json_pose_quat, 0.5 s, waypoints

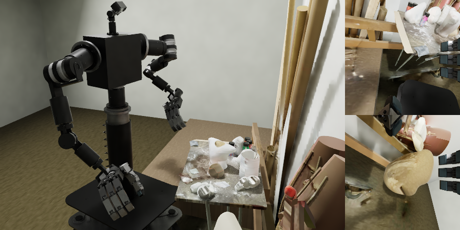R 525 -480 96, 62 16 -77, -17 98 8, 114, tips -112 -40 144, -161 -173 131, -137 -196 130, -110 -215 123. L 166 379 80, 34 28 -90, 84 -51 16, 114, tips -112 41 144, -161 174 130, -136 197 129, -109 215 122. Base. Head 28 52. Camera 1306 -1330 895, -53 77 -34, 82 57 0
{"right": {"position": [0.525, -0.480, 0.096], "rotation": [0.335, -0.066, 0.938, 0.064], "gripper": 0.114, "thumb": [-0.112, -0.040, 0.144], "index": [-0.161, -0.173, 0.131], "middle": [-0.137, -0.196, 0.130], "ring": [-0.110, -0.215, 0.123]}, "left": {"position": [0.166, 0.379, 0.080], "rotation": [0.037, -0.841, -0.491, -0.225], "gripper": 0.114, "thumb": [-0.112, 0.041, 0.144], "index": [-0.161, 0.174, 0.130], "middle": [-0.136, 0.197, 0.129], "ring": [-0.109, 0.215, 0.122]}, "base": [0.000, 0.000, 0.000], "head": [0.489, 0.907]}

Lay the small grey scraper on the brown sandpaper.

{"right": {"rotation": [0.336, -0.066, 0.937, 0.064]}, "left": {"rotation": [0.037, -0.841, -0.491, -0.226]}, "base": [0.025, -0.002, -0.019], "head": [0.488, 0.906]}
